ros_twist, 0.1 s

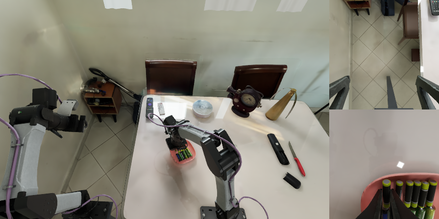R 328 -92 33, 12 6 -99, 41 -91 0, 10. L 277 356 305, 48 1 -88, -1 -100 -2, 90. Camera -109 -49 885, 64 2 -76, 4 -100 0

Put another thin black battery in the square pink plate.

right_twist: {linear: {x: 0.000, y: 0.000, z: 0.000}, angular: {x: 0.00, y: 0.00, z: 0.00}}
right_gripper: {position: 0.004}
left_twist: {linear: {x: 0.000, y: 0.000, z: 0.000}, angular: {x: 0.00, y: 0.00, z: 0.00}}
left_gripper: {position: 0.090}
